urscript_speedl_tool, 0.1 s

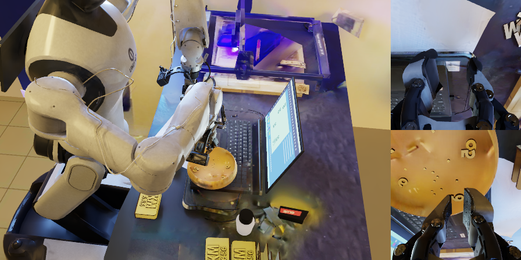R 25 946 842, 2 100 2, -94 1 34, 14. L -32 934 1123, -9 100 2, 12 -1 99, 35. Camera 1037, 0 70 71, 100 1 0

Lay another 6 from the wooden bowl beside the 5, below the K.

speedl(in_tool([-0.007, 0.153, -0.057, -0.04, 0.00, -1.52]), a=5) # right
rq_move(255) # right
speedl(in_tool([0.000, 0.000, 0.000, 0.00, 0.00, 0.00]), a=5) # left
rq_move(181) # left
